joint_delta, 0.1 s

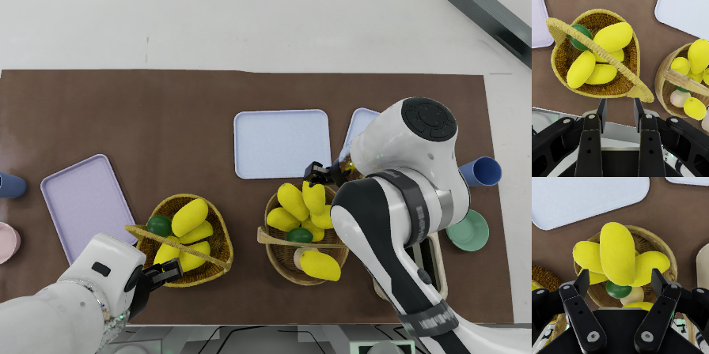R joints 15 8 5 -100 10 104 32, 533 -162 194, -12 14 -98, -25 -96 -11, 78. L joints 0 -33 -25 -122 -19 100 -36, 370 169 318, 10 -14 -98, 31 -94 17, 35. Camera 454 -4 851, 16 -2 -99, 0 -100 2

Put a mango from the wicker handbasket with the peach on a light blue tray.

R505508504482512530515501 L475452439423441581410501
